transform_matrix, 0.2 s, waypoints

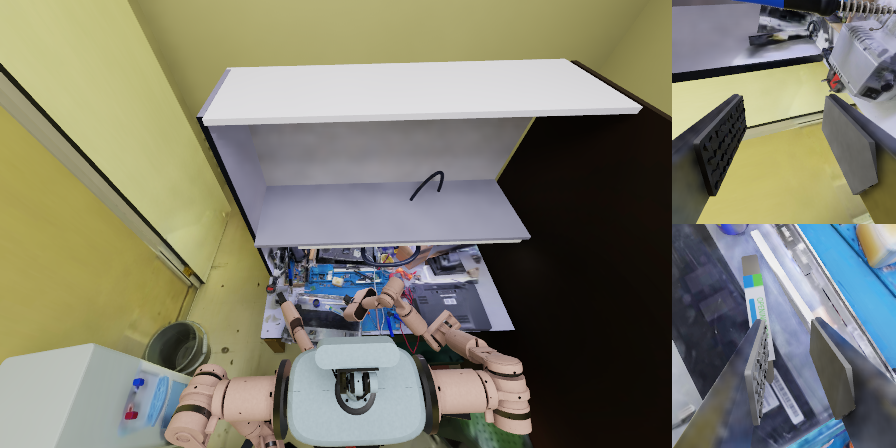R 377 -4 71, 28 43 -86, 82 -58 -2, 27. L 389 283 156, 82 49 -28, -29 -5 -96, 50. Camera -66 37 1241, 63 -1 -78, -3 -100 -1
right matrix: 0.507 0.816 0.277 0.377 0.696 -0.578 0.426 -0.004 0.508 -0.023 -0.861 0.071; gripper: 0.027
left matrix: 0.485 -0.290 0.825 0.389 -0.869 -0.050 0.493 0.283 -0.102 -0.956 -0.276 0.156; gripper: 0.050

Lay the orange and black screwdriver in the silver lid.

right matrix: 0.702 0.661 0.266 0.389 0.594 -0.749 0.294 -0.049 0.393 -0.048 -0.918 0.076; gripper: 0.025
